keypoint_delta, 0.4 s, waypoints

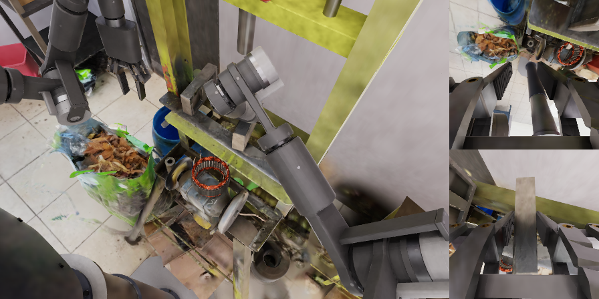R 69 594 465, 23 81 54, 92 0 -39, 33. L -240 562 515, -5 99 -13, 92 0 -39, 43. Camera 1654, 0 86 51, 100 0 0

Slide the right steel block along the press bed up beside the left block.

R500498497530500487469500514 L500500500504500498496500502
